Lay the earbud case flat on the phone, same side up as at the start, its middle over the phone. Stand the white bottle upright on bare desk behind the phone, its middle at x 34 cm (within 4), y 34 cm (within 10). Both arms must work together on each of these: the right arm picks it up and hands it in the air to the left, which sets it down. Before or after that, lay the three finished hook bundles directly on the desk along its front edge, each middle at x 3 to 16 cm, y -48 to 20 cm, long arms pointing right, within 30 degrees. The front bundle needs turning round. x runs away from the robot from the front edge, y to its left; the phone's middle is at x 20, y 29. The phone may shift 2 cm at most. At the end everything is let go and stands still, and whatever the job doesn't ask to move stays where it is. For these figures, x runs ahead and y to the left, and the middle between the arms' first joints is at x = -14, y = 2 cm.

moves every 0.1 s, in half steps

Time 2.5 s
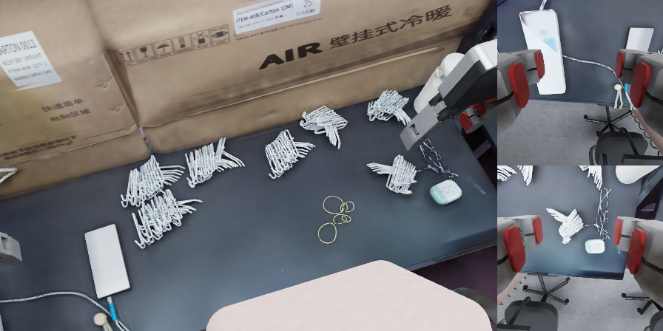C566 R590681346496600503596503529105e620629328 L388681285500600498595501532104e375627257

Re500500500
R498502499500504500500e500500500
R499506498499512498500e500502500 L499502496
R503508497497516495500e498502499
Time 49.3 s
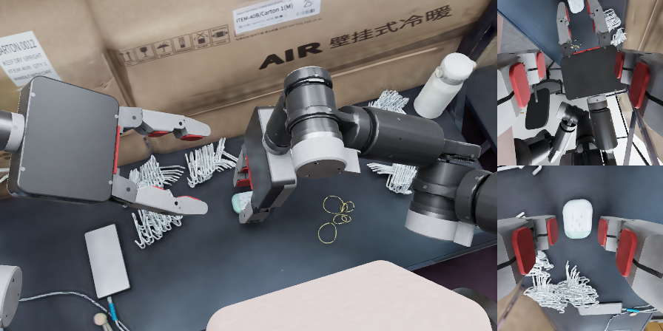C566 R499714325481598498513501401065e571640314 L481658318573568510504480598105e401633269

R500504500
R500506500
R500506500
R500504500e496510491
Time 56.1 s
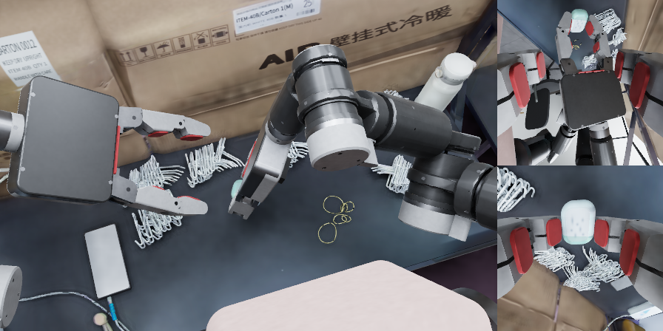C566 R499699324479598501463493407040e568633314 L481658318573568510504480598105e401633269

R501470496495540503500e500486506
R503470497494540500500e498482506
R503472497494540500500e498480506
R504472495495540503500e500484506
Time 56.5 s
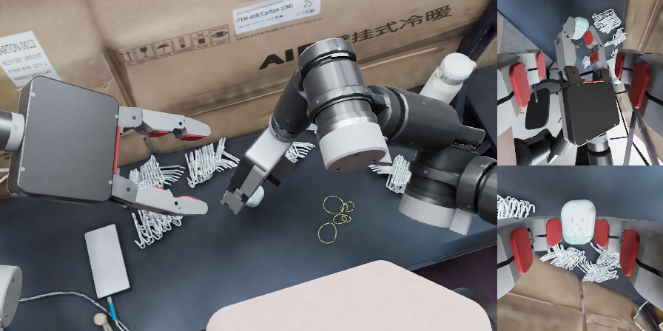C566 R499693323479598503437489423040e568629315 L481658318573568510504480598105e401633269

R506472495495540503500e500484506
R506472495495540503500e499482504
R505472497495540503500e499482504
R505474497495538503500e499482504
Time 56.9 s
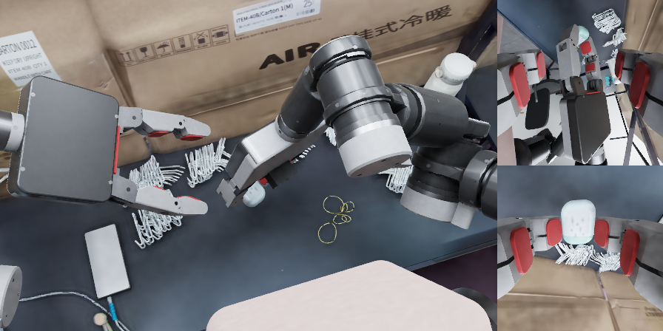C566 R500687322478597505417484446040e568626317 L481658318573568510504480598105e401633269

R507476496496536501500e499482504
R507478496496534501500e499482504
R507480498498532501500e501486504
R507482498497530503500e501488502
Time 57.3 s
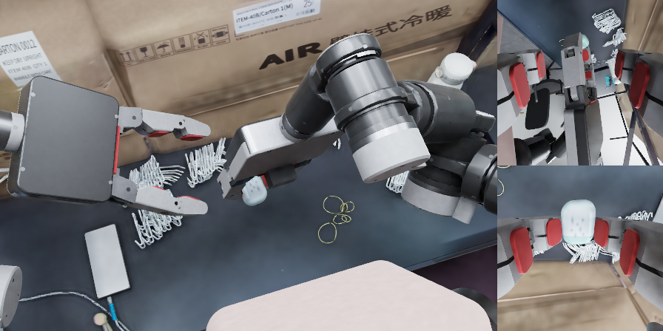C566 R502683321479597508407482469040e568623317 L481658318573568510504480598105e401633269

R507484498497526503500e501490502
R506486500498524501500e499490502
R504488499499520502500e498488501
R504490499499516502500e499492502
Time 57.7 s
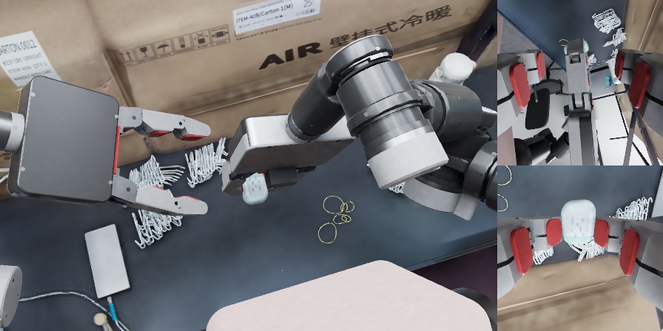C566 R503680321478597510403480485040e568621318 L481658318573568510504480598105e401633269

R502494499498512499500e500494500
R502496501500506500500e498496499
Re500500500
hold
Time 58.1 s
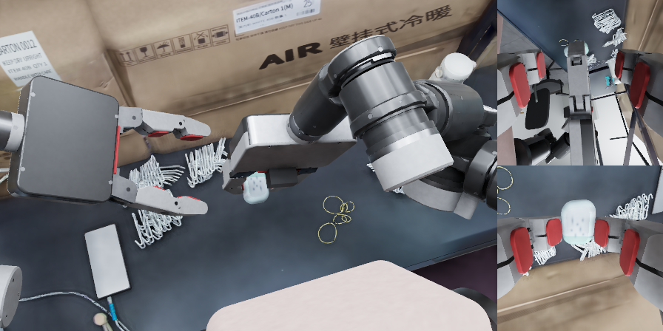C566 R503679321479597510403480488040e568620318 L481658318573568510504480598105e401634269

hold
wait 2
L512512503496498499500e512508501
L543542508484490497500e546530501
L579568508473482494500e582550499
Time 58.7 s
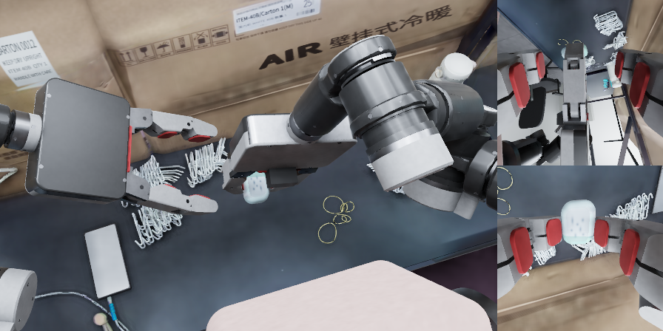C566 R503679321479597510403480489040e568620318 L484661320573568510500485599106e405636270

L598576501468478495500e601556490
L593566494472480496500e596546486
L565540492482488497500e567528486
L528516496492496498500e527510493
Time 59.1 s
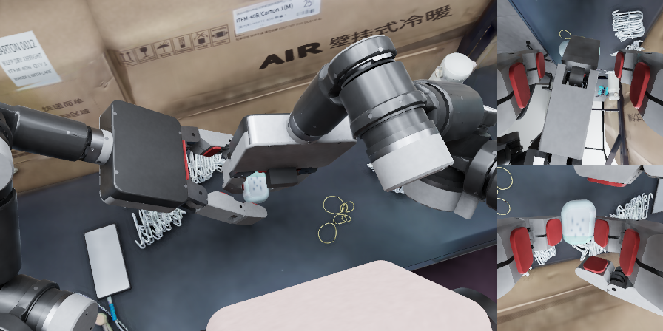C566 R503679321479597510403480489040e568620318 L502674319574567507487505599106e423645267

L507502498
hold
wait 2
L502504501500500500471
L504506501500500500471
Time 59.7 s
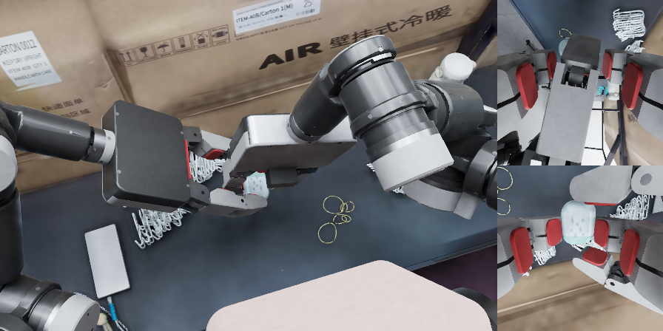C566 R503679321479597510403480489040e568620318 L502675320574567507486505599074e423645267

L504506501
L502506499e477504500
L502506499e473504500
L498508499
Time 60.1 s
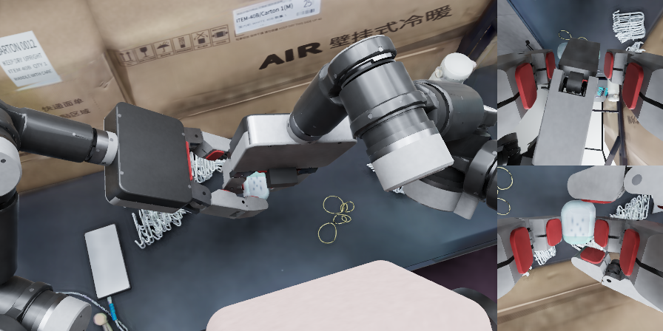C566 R503679321479597510403480489040e568620318 L502676320574567507486505599076e420646267

L502504501
L502504501
hold
L502504499e484502499
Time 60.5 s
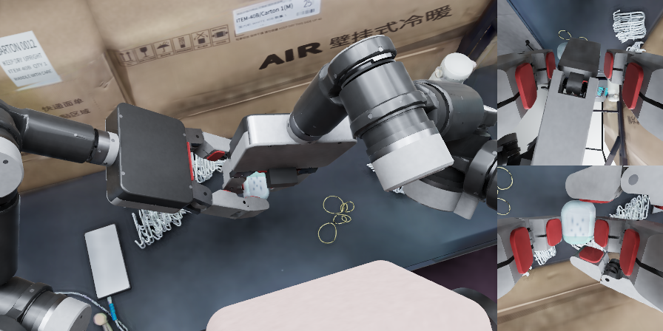C566 R503679321479597510403480489040e568620318 L503676320574567507486505599076e420646267

L502504499e482502499
L500506500
L502504501
L502504501
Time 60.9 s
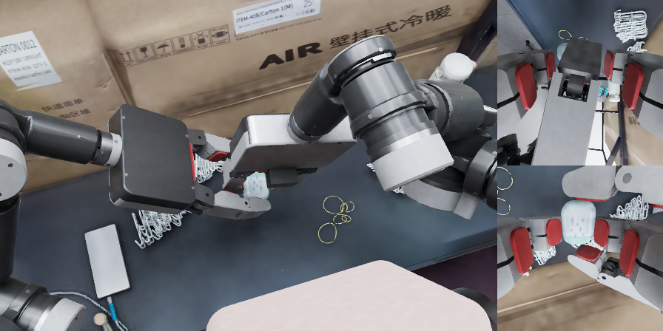C566 R503679321479597510403480489040e568620318 L503677320574567507486505599076e418646267

L502504501
L502504501
L502502499500500500478
L501500498500500500478e490500499
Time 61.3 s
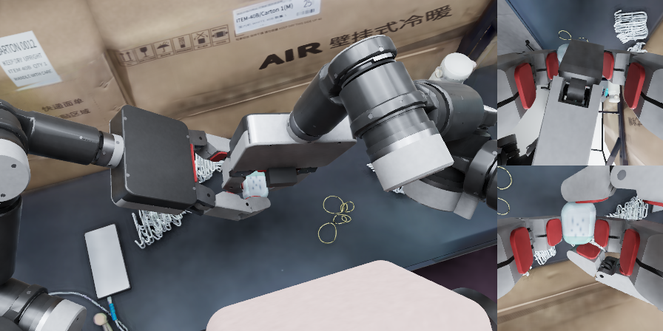C566 R503679321478597511403480489040e568620318 L504678320574567507486505599061e418647267

Le489500501
L498502501500500500508
hold
hold
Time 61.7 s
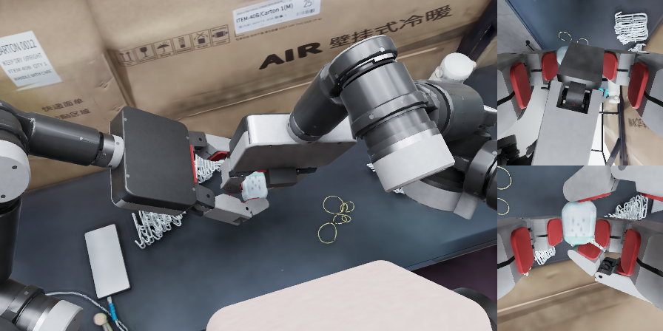C566 R503679321478597511403479489040e568620318 L504679319574567507486506599054e417647266

hold
hold
L500500500500500500505
hold
